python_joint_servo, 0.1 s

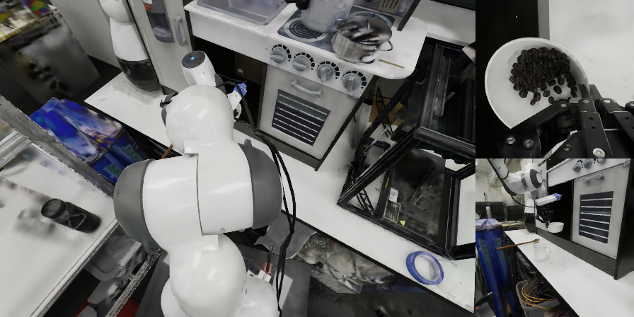R joints 9 10 11 -118 -15 140 -42, 601 195 162, 26 -7 -96, -92 30 -27, 5. Camera 30 -37 857, 50 14 -86, 26 -97 0
arm.servo_j([0.163, 0.176, 0.196, -2.066, -0.269, 2.439, -0.738])
arm.gripper.move(0.005)

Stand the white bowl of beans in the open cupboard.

arm.servo_j([0.164, 0.328, 0.173, -1.890, -0.305, 2.415, -0.755])
arm.gripper.move(0.000)
